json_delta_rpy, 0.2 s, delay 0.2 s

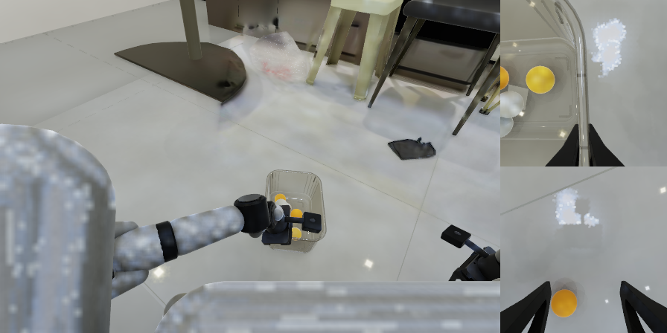R 288 -462 110, 15 8 -98, 54 -84 1, 59. L 391 -38 118, 4 -35 -94, -98 15 -10, 7. Base. Camera 63 58 744, 69 0 -72, 0 -100 0

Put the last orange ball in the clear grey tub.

{"right": {"position": {"x": -21.3, "y": -3.7, "z": -6.2}, "rotation": {"roll": 0.3, "pitch": -0.1, "yaw": -0.5}, "grip": 0.67}, "left": {"grip": 0.03}}
